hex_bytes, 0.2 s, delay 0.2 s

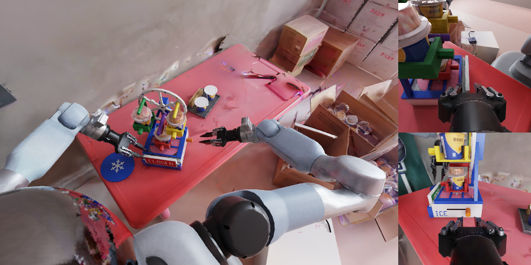R 14 821 506, -90 42 13, 15 1 99, 29. L -225 779 407, 69 71 -11, -16 0 -99, 32. Camera 883, 0 83 55, 100 0 0

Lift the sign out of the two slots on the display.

800800800800800800B5E800800800800800800B15
